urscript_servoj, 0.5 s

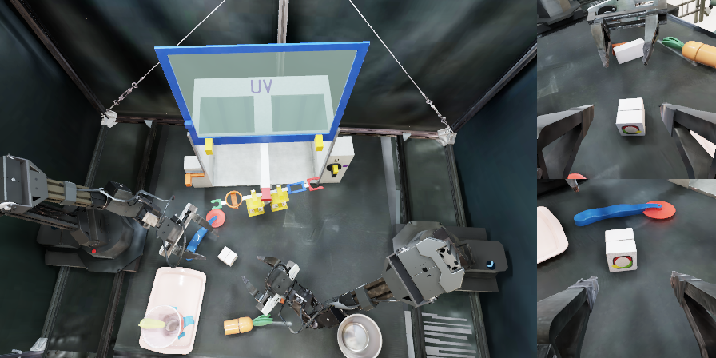R joints 28 33 22 78 -61 -34, -71 41 63, 53 79 -32, 82 -57 -3, 61. L joints 23 -10 75 58 -49 -13, -19 164 102, -34 -84 -43, -88 45 -18, 61. Camera -192 -4 1000, 39 2 -92, 6 -100 1
servoj([0.4949, 0.5731, 0.3834, 1.3639, -1.0566, -0.5994]) # right
rq_move(5) # right
servoj([0.4001, -0.1828, 1.3074, 1.0162, -0.8498, -0.2216]) # left
rq_move(5) # left

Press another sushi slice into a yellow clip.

servoj([0.4994, 0.5923, 0.4146, 1.2717, -1.0266, -0.5397]) # right
rq_move(1) # right
servoj([0.4956, 0.0680, 1.2390, 1.1428, -0.9058, -0.2419]) # left
rq_move(0) # left
